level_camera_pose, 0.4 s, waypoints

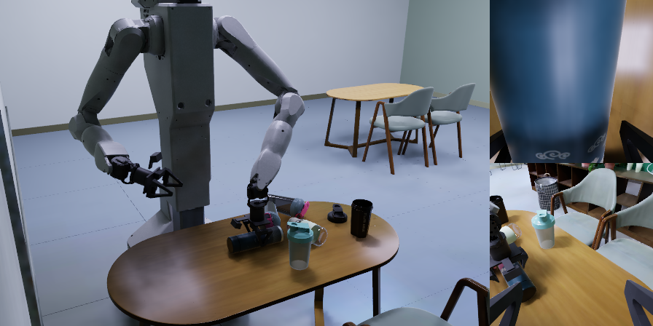R -242 619 1438, 94 26 -24, -25 1 -97, 86. L 49 902 1590, 1 100 0, -42 0 91, 88. Base. Head 0 64. Camera 932, 0 34 94, 100 0 0
R440655609594526476475501403086 L512725648501600500458500591088 B500500500 E500500

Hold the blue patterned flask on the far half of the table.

R440655609594526476475501403088 L512727648501600500458500591086
